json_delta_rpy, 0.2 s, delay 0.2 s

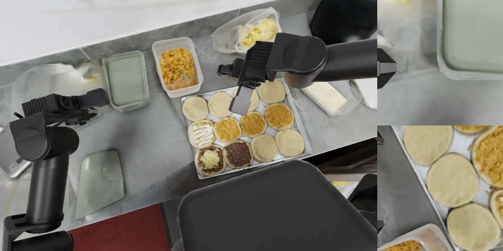R 449 -190 119, 35 -1 -94, 49 85 17, 92. L 480 317 67, 24 -13 -96, -97 -3 -24, 0. Camera 163 53 754, 25 -7 -97, -27 -96 0

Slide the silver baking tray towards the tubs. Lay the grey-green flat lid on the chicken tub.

{"right": {"position": {"x": -31.3, "y": -45.7, "z": -8.6}, "rotation": {"roll": 1.9, "pitch": 4.3, "yaw": -11.5}, "grip": 0.87}, "left": {"position": {"x": -32.8, "y": 10.8, "z": -8.4}, "rotation": {"roll": 2.3, "pitch": 4.5, "yaw": 1.0}}}
